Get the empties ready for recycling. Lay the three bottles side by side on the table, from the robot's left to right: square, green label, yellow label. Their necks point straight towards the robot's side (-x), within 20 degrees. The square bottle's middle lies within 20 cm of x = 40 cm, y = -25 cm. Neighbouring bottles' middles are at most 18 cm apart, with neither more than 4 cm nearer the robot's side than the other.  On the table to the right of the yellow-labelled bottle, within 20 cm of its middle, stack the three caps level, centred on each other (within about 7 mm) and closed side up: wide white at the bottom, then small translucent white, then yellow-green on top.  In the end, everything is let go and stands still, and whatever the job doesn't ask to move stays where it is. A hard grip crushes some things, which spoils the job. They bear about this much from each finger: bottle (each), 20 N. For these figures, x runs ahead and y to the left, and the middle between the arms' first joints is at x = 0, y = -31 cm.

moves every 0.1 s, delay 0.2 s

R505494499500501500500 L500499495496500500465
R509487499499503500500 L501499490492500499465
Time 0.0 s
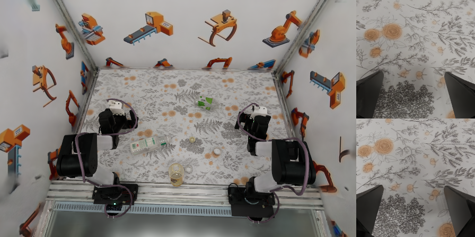C561 R590727375515542590599499484096 L431726380519541589598488485096

R527488501501508500500 L503482489491500499482
R542487506504512500500 L505460492493500499500
R543493508504512499500 L526455490493503500500
R534498510504510499500 L547464482489507500500
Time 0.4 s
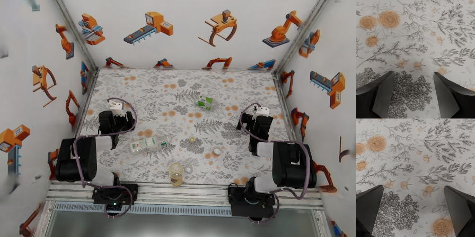C561 R594727373520544588598499478096 L431725377519548586598486486062

R517496511504504499500 L568487470483511500500
R508489513506502499500 L572500466480511501500
R504482515507500499500 L571502465480511503500
R504482515507500499500 L571498468482511504500
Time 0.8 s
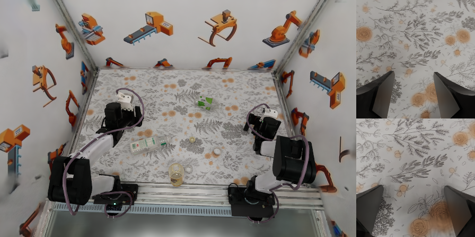C561 R604731370528548583595498469096 L449713373530553580595486474062

R504482514507500499500 L570497470483511506500
R504483513507500499500 L570502470483511508500
R504484513507500499500 L569504468483511511500
R503485512506500499500 L569504467484511513500
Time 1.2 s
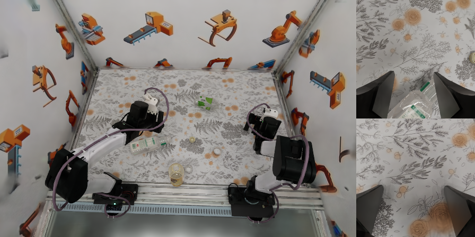C561 R604731371529547583595498469096 L476712362541566563589485457062

R501489509505500499500 L568503468485512515500
R500494505 L566503467486512516500
L563504467487513518500
L561504466488514519500
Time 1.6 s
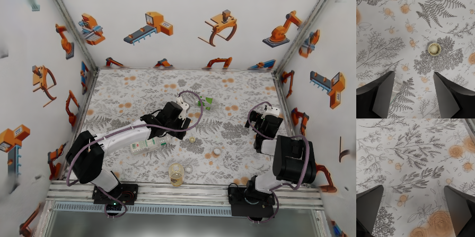C561 R605727374530542586595499468096 L503712351543578545581489442062

R499502499 L555505468491513520500
R499502499 L550505469492512520500
R499502499 L545508474495511517500
R500502499 L543509480497510514500
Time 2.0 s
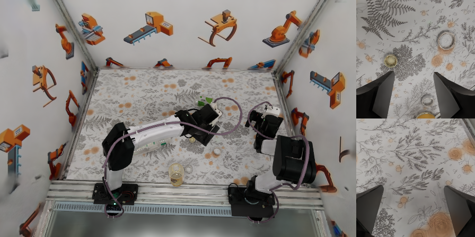C561 R605726374530541586595499468096 L530711342539587531569494428062

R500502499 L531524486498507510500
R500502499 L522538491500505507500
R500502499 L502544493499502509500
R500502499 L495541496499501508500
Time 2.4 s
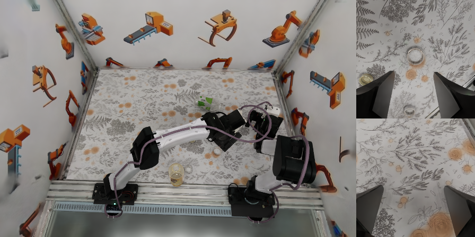C561 R605726374530541586595499468096 L549714336537589525562497421062

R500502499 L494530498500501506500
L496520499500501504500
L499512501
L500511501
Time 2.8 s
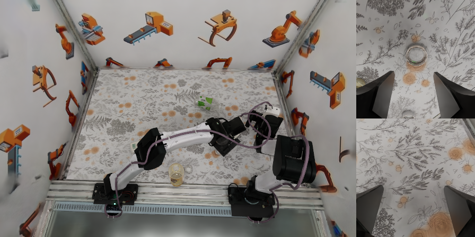C561 R605727374530542586595499468096 L548723334532592523561499421062

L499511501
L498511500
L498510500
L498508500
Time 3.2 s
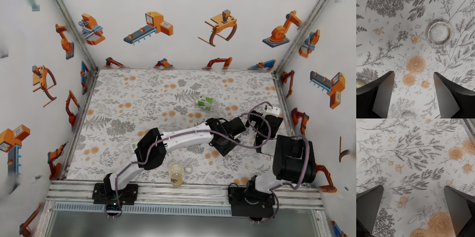C561 R605727374530542586595499468096 L548723335532592523561499421062

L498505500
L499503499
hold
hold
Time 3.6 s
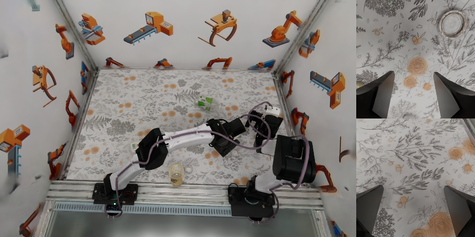C561 R605727374530542586595499468096 L548725335530592524561500420062

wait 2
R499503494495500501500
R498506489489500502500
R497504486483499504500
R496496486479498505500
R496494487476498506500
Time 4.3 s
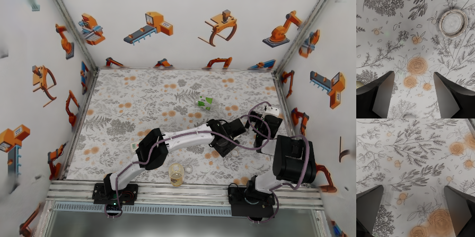C561 R605729373529547584595498468096 L548726335530592524560501420062

R494502484471497508500
R493512477465497509500 L499499500
R492518473461496511500 L498500499
R492522472458496512500 L506490500501503498500
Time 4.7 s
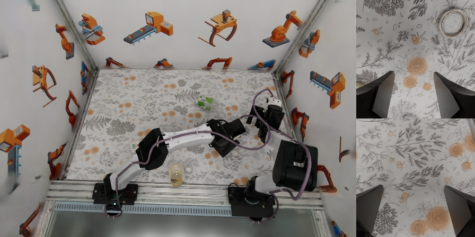C561 R605723375526560576595498469096 L547726335530592524560501420062

R492523471456496513500 L514479501503507496500
R492519473461496512500 L539473501507516488500
R493514475466496510500 L561471499510524481500
R493511477473497508500 L563485495509526482500
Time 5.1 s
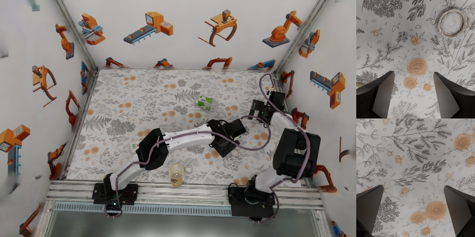C561 R605725376518582554596499471096 L549725335532592524558501418062

R495508481478497507500 L559498493506524485500
R495505482485498505500 L544506495503517490500
R496503484489498504500 L532506499501511494500
R496502483491498503500 L521498500500507495500
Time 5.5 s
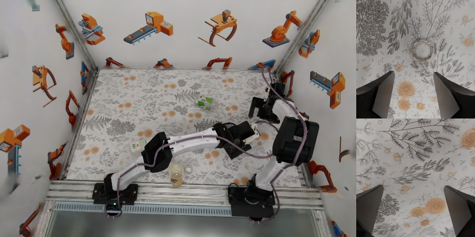C561 R606727377512591539596499472096 L564724333548585523539503408062

R496502485492498503500 L515489500499505494500
R496502486493498503500 L509486498499504495500
R496502486493498503500 L508486498499503495500
R496502486493498503500 L508485499499502495500
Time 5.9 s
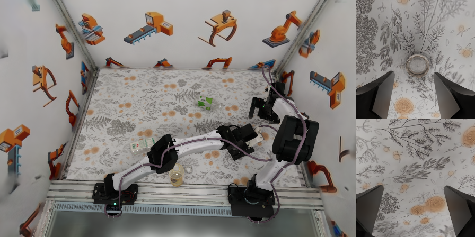C561 R605727376512592537596499472096 L569729333550584521534503406062

R496502486493498503500 L508485499498502495500
R497502487493498502500 L508486499499502495500
R497502489495498502500 L506488500499501496500
R498502492496499501500 L502493501
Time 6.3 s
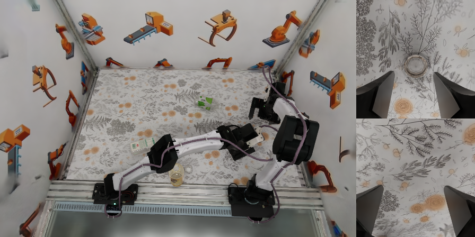C561 R605727375510593535596500472096 L570727333551584519532502405062

R498502494 L501494502
R499501497 L501495502
L500496501
L500496501
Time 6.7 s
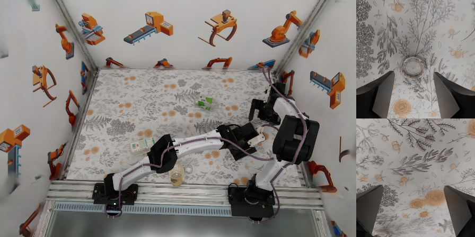C561 R604727373508595531596500474096 L571726332553583518531500405062

L500496501
L500497501
L500497501
L500497500
L500497500
L500497500
L500497501
L500497501
L500497500
L500497500
L500497500
L500497501
L503502502501500499500
L505507503502500497500
L504516503
L501526502501500499500
L497527501500500501500
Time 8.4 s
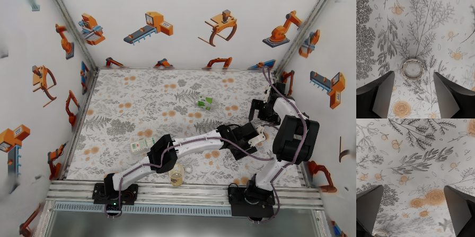C561 R604727372508595531596500474096 L572726332555582518531500405062

L497523500500500502500
L497517500
L497514500
L496514499
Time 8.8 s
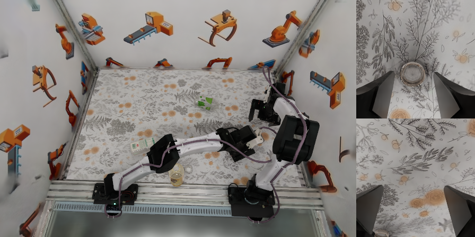C561 R604727372508595531596500474096 L571732332555582518531500405062

L495515499
L495515499
L495515499499500503500
L495513499
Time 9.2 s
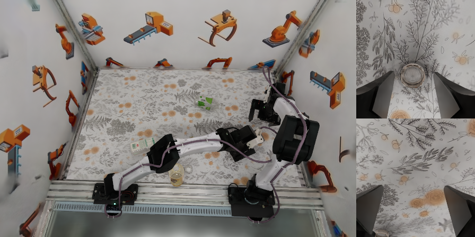C561 R604728372508595531596500474096 L572732332555581518531500405062

L497510500
L498507500
L499505501
L499504501
